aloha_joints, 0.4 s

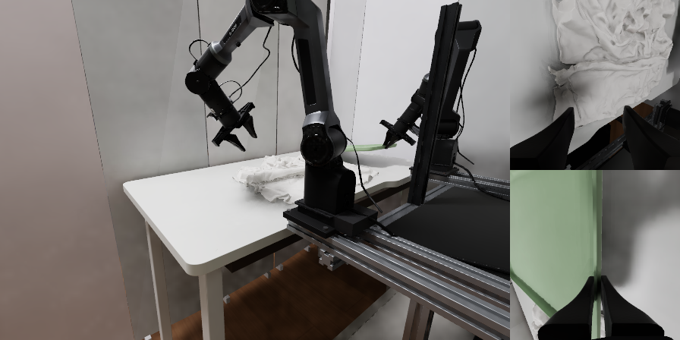R joints -50 78 -20 58 29 -9, 209 -412 90, 49 5 -87, -87 1 -49, 7. L joints 19 104 -65 -38 74 36, 309 269 162, -2 -63 -78, 0 -78 63, 50. Camera -294 701 279, 76 -59 -27, -61 -79 0
[0.329, 1.818, -1.130, -0.667, 1.295, 0.624, 0.50, -0.877, 1.366, -0.350, 1.004, 0.499, -0.161, 0.07]

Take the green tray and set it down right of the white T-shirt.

[0.329, 1.817, -1.129, -0.667, 1.304, 0.620, 0.50, -0.771, 1.532, -0.367, 0.996, 0.311, -0.103, 0.00]
